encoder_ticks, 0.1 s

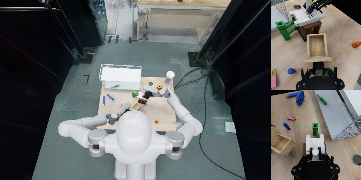R joints 38 39 -59 -78 23 19 45, 460 -66 131, 18 69 -70, 97 -25 1, 17. L joints -36 54 96 -109 -64 4 17, 303 44 84, 44 -60 -66, -68 -71 20, 15. Camera -17 -4 1415, 38 2 -92, 3 -100 -1
2486,2492,1382,1156,2314,2269,2564,17,1633,2660,3143,806,1319,2092,2245,15

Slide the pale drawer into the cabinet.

2485,2493,1380,1156,2313,2272,2565,0,1662,2587,3122,784,1251,2131,2408,0
